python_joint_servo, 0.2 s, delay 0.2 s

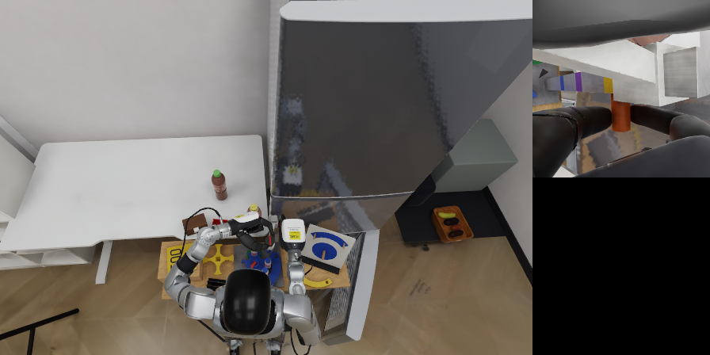R joints 18 -18 18 -41 -80 18 15, 340 -102 170, 59 33 -74, 78 3 63, 15, tips -19 105 185, -18 134 192, -18 100 111, -38 101 107, -57 105 101. L joints -21 40 -16 -28 -12 20 -43, 242 -54 246, -48 -81 -33, 85 -52 4, 27, tips 10 98 191, 12 142 195, 12 102 112, 31 108 109, 50 113 101. Camera -126 -32 1278, 53 0 -85, 4 -100 2
right.servo_j([0.321, -0.320, 0.314, -0.716, -1.405, 0.310, 0.256])
right.gripper.move(0.015)
right.move_thumb(-0.019, 0.105, 0.185)
right.move_index(-0.018, 0.134, 0.192)
right.move_middle(-0.018, 0.100, 0.111)
right.move_ring(-0.038, 0.101, 0.107)
right.move_little(-0.057, 0.105, 0.101)
left.servo_j([-0.366, 0.697, -0.273, -0.481, -0.205, 0.358, -0.754])
left.gripper.move(0.027)
left.move_thumb(0.010, 0.098, 0.191)
left.move_index(0.012, 0.142, 0.195)
left.move_middle(0.012, 0.102, 0.112)
left.move_ring(0.031, 0.108, 0.109)
left.move_little(0.050, 0.113, 0.101)

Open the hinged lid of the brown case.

right.servo_j([0.320, -0.316, 0.320, -0.719, -1.418, 0.310, 0.262])
right.gripper.move(0.034)
right.move_thumb(-0.019, 0.102, 0.187)
right.move_index(-0.019, 0.141, 0.195)
left.servo_j([-0.369, 0.700, -0.278, -0.479, -0.208, 0.353, -0.752])
left.gripper.move(0.056)
left.move_thumb(0.010, 0.091, 0.194)
left.move_index(0.011, 0.153, 0.198)
